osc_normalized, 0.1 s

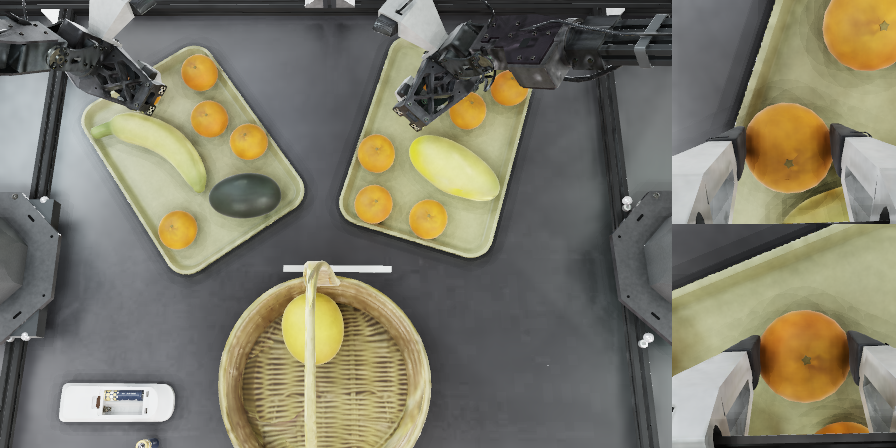R 259 -115 36, 22 30 -93, 80 -60 0, 47. L 273 277 44, 30 -20 -93, -57 -82 -1, 46. Camera -167 -19 839, 27 2 -96, 0 -100 -2

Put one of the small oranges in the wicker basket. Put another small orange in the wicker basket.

[-0.102, 0.022, 0.096, 0.004, 0.000, 0.028, -0.17, -0.107, -0.070, 0.099, -0.007, -0.009, -0.040, -0.12]
